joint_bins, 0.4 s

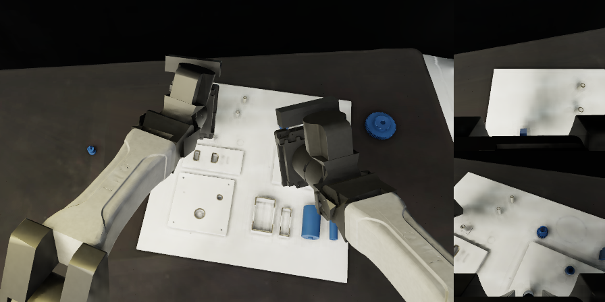R joints 11 101 63 -7 0 0, 433 -164 61, 70 13 -71, 19 -98 0, 34. L joints -26 136 111 -20 -10 -10, 547 11 37, 69 -14 -71, -21 -98 -1, 33. Camera 154 -14 735, 42 -4 -91, -7 -100 1

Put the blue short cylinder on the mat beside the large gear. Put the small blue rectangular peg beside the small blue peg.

129 128 127 128 131 129 120 128 128 128 128 128 128 114
